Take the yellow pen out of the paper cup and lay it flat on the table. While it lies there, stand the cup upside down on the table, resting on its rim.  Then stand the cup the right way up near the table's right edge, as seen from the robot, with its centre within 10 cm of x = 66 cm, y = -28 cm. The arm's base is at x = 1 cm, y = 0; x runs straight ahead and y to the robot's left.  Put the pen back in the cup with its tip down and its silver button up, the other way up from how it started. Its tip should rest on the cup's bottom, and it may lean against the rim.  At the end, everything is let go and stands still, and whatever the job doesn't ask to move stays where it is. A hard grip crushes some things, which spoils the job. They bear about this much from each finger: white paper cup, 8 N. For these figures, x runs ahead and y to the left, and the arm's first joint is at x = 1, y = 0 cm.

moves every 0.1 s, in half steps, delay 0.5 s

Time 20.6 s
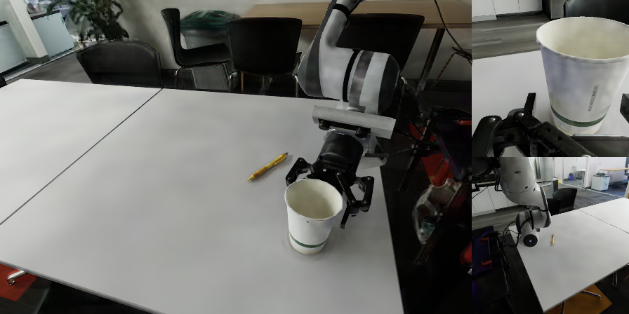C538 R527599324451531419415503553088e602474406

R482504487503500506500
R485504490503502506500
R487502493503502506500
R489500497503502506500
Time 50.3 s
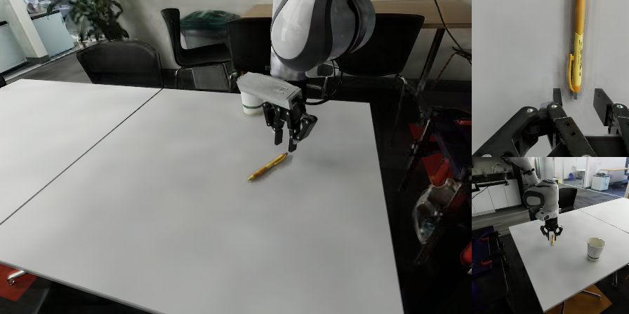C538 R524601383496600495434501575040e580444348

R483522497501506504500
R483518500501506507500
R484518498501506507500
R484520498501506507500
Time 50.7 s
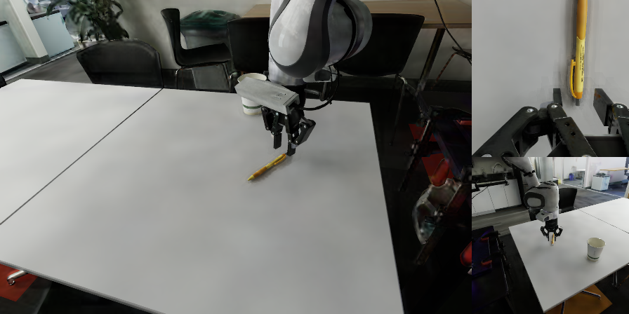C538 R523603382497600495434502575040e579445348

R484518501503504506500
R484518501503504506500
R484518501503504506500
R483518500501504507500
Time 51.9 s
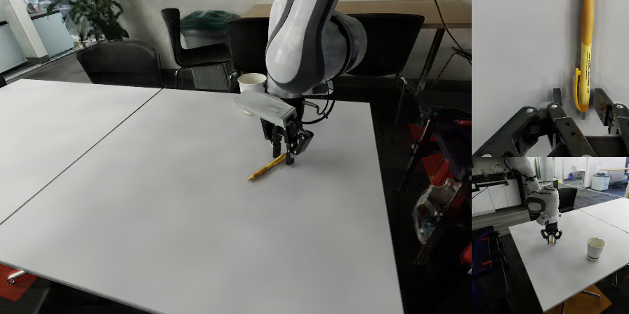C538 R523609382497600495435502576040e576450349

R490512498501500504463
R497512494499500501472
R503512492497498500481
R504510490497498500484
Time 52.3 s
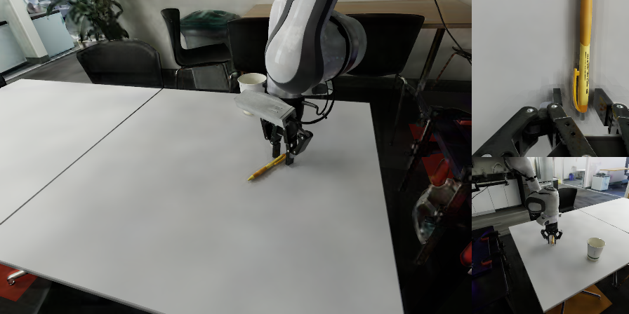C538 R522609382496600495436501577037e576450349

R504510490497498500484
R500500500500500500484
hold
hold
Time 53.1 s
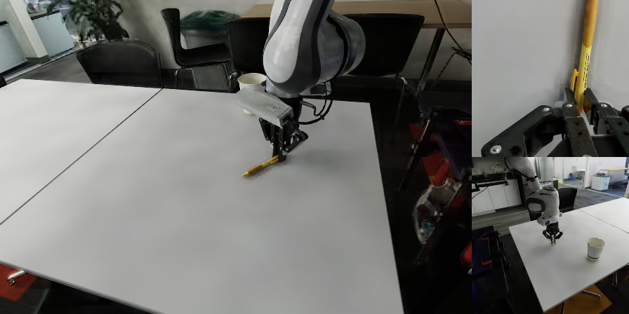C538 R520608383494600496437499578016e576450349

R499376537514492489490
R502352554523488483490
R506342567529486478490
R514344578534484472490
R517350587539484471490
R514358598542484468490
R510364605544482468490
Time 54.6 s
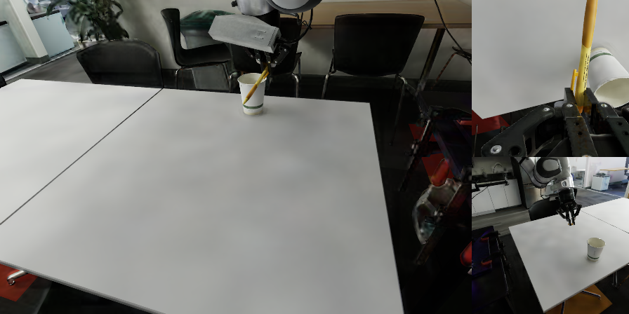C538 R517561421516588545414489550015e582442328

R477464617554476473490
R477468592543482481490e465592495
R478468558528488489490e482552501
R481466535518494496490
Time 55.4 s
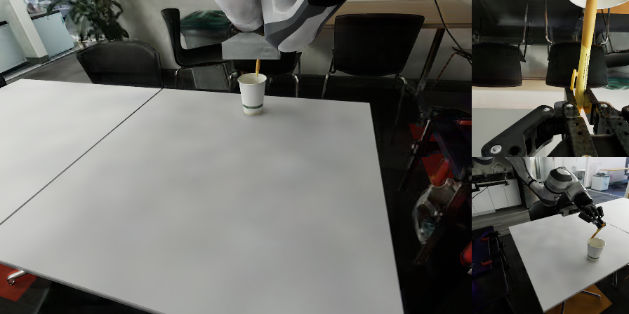C538 R516553456522548585403502524015e569468321

R494472506504500504490
R497482500
R500492494
R502498493
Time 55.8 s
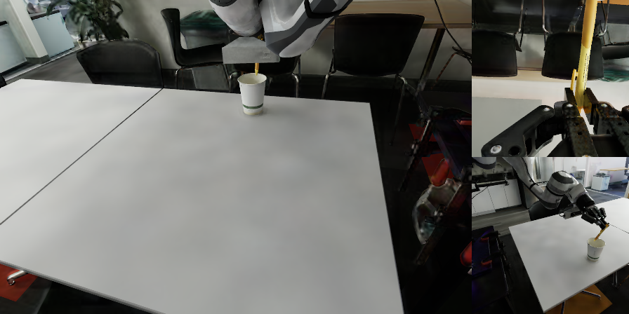C538 R514552458521545587403503523015e568471321

R504500493
R506502494
R506504494
R507506496
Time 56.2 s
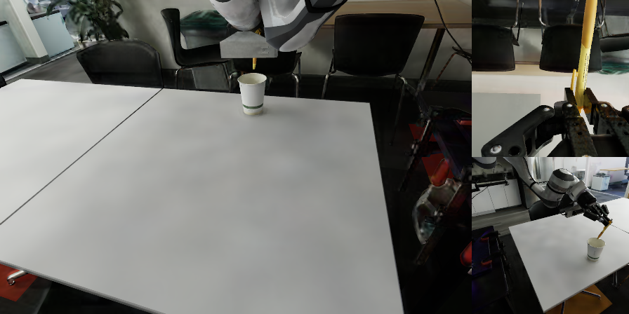C538 R513549460520543588403500522015e568471322

R506506494
R504504496
R503504497
hold
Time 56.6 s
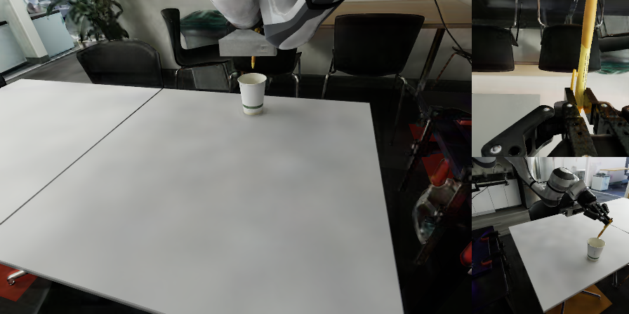C538 R513548459520543588403500522015e568470321

hold
hold
hold
R500528500
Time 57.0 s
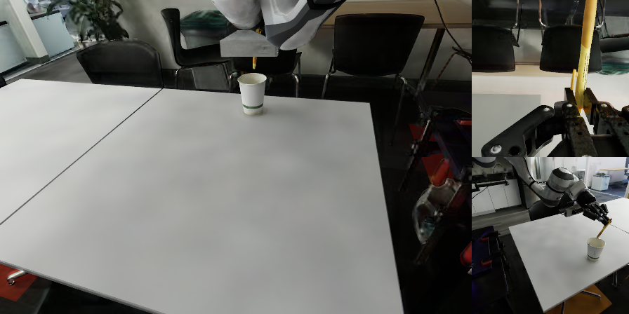C538 R514549459520544588403500523015e568470321

R501556499
R500580497
R497592500
R491598506
R484600507507498502490
R480594511507498502490
R480588514507498502490
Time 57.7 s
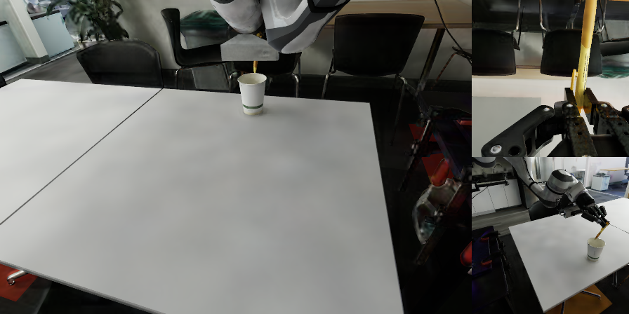C538 R514554457521546586403501523015e568471321

R483574517506498503490
R484562518
R486550520
R487542518
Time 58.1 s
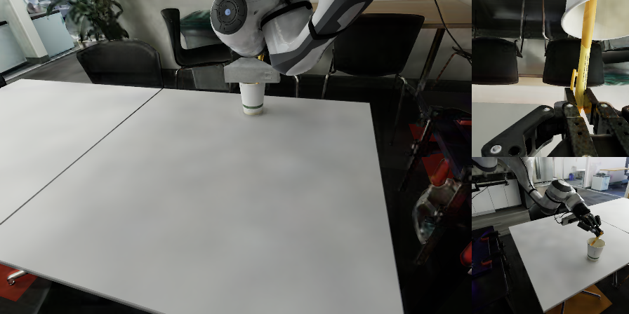C538 R515567454521546586403502523015e566477322

R490534518
R491530517
R493526518
R493522518
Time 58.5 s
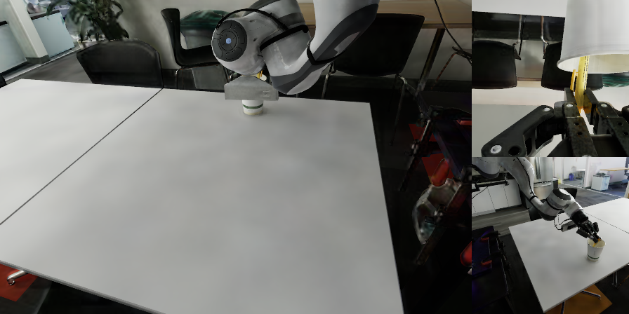C538 R514575453521545587403501523015e565483323

R494520517
R495518518
R495518518501500501514
R496516515503500500511
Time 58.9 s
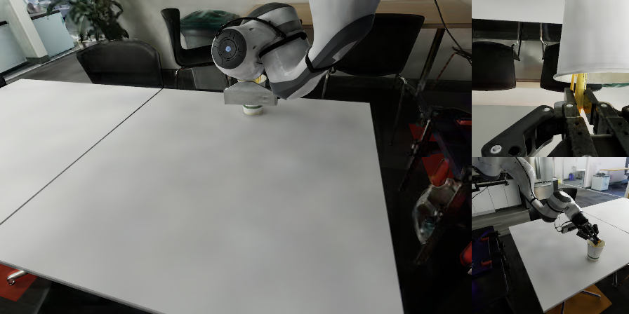C538 R513578453521545587403501523015e565485323

R496512513503500500511
R496506507
R496498504
R499492501
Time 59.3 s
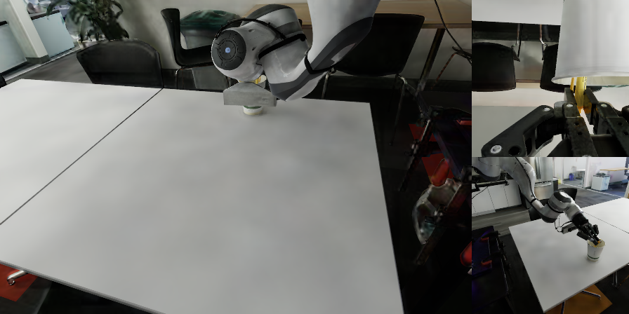C538 R513579454521545587403500523015e564487324

R500490500
R501490499
R503494497
R504496496
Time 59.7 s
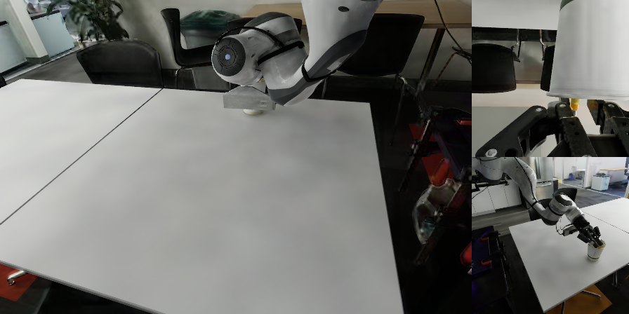C538 R513581456521544587403500523027e564489325

R503498494
R503498494
R504498496
R504498496
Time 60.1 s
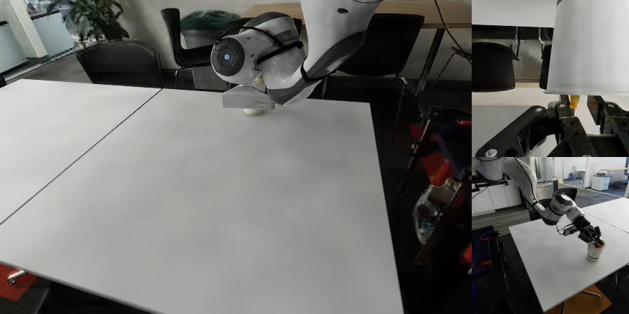C538 R512580456520544588403499523027e564490325

R506498497
R506498497
R506498497
R504498499
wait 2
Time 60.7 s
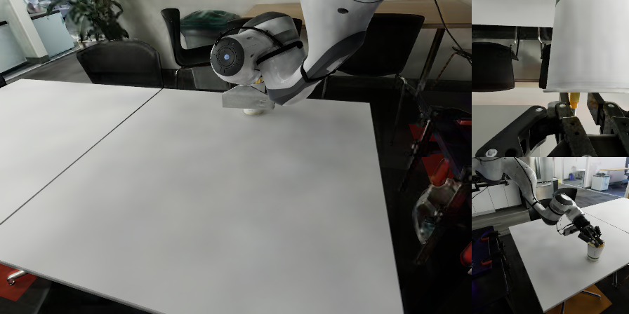C538 R512580456520544588403499523027e564490324

hold
hold
hold
hold
hold
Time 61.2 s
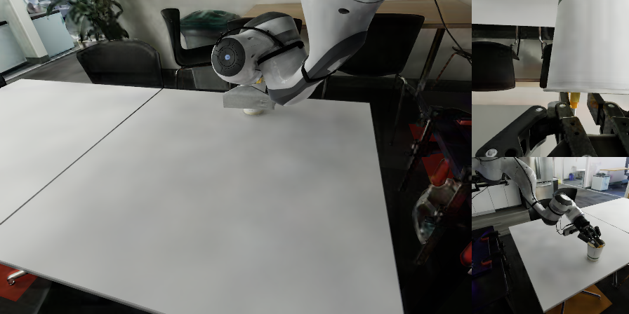C538 R512580456520544588403500523027e564490324

hold
R496488482
R492476466
R488458447
R488444436
R490428432501500499540
R491418431499500499540
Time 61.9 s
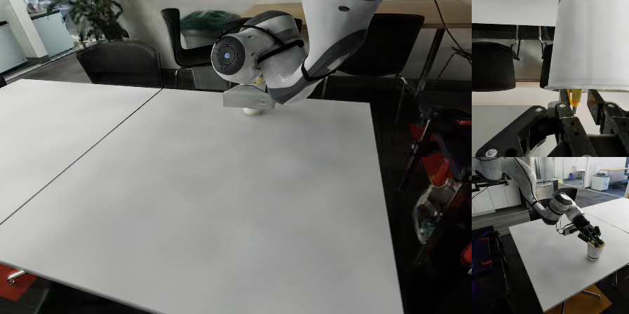C538 R512580456520544587403500523027e564489323

R494418436499502499540
R497420442499502499540
R499436456500502500540
R501450469500502500533
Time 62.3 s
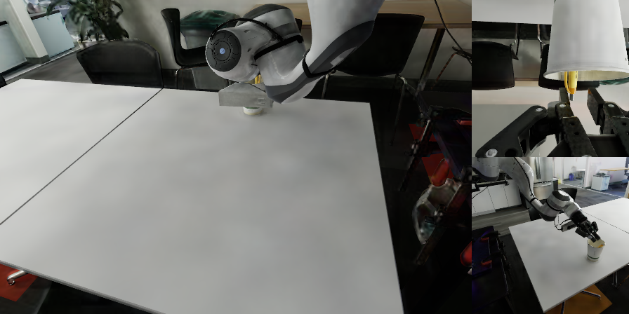C538 R509574448520544588402499522029e566484318

R504470485501502499524
R504482496501500499515
R503488503503500500506
R500488506
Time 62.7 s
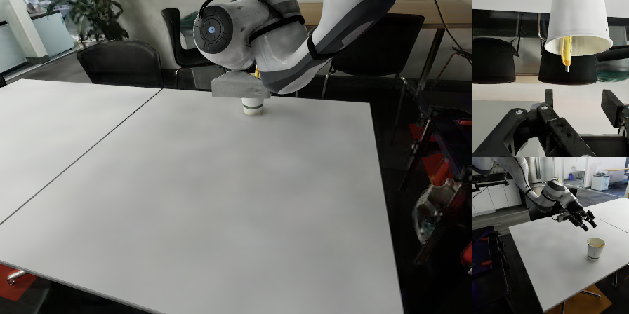C538 R507563438520545587403500522064e569476312

R496488504
R494488503
R494488503
R496492501
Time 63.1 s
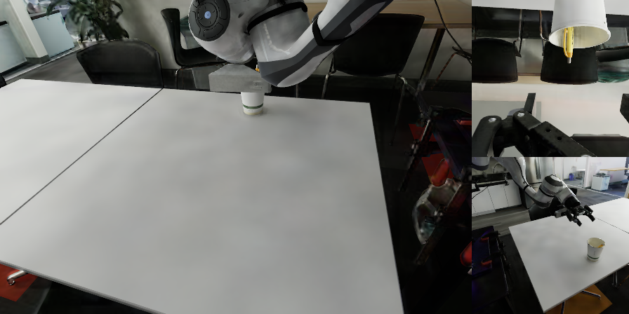C538 R508560435521545587403500523088e571473310

R496496501
hold
hold
hold
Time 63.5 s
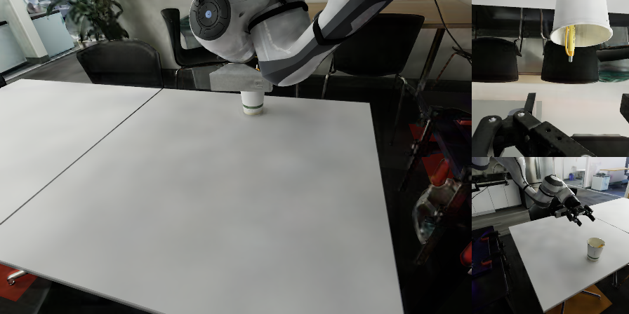C538 R508559436521545587403501523088e571473310

hold
hold
hold
hold
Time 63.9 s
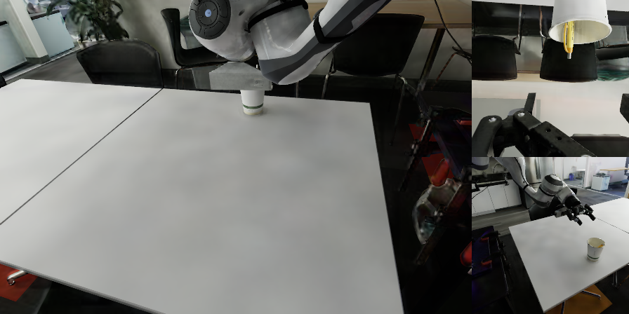C538 R508559436520544587403501522088e571473310

hold
hold
hold
hold
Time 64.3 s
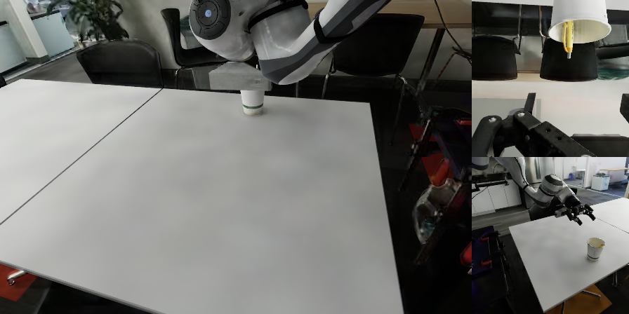C538 R508559436520544587403500523088e571473310

hold
hold
hold
hold
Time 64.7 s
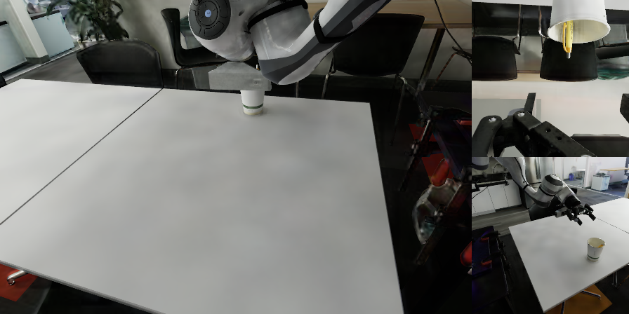C538 R508559436520544587403500523088e571473310

done
